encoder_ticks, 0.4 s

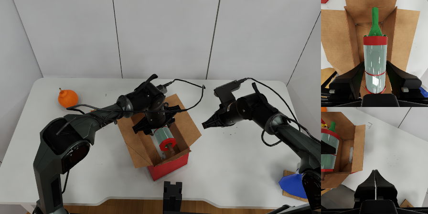R joints 23 79 -58 0 44 -4, 316 -170 211, 41 21 -88, 46 -89 0, 0. L joints -43 108 -86 5 62 -73, 304 24 175, 19 -11 -98, 41 -90 18, 56. Camera -235 9 980, 62 1 -79, 2 -100 0
2307,2951,1389,2051,2552,2000,0,1555,3278,1067,2100,2750,1221,56

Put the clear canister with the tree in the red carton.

2307,2951,1389,2051,2552,2000,0,1558,3286,1027,2140,2759,1214,14
